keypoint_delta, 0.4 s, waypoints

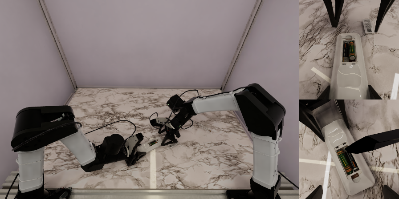R 72 601 420, -59 79 -19, -10 16 98, 81. L -29 630 370, 76 47 45, 52 -2 -86, 51. Camera 644, 1 64 77, 100 -2 0

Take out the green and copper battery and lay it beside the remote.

R478499529534457439457469422 L499502501473510536516508464
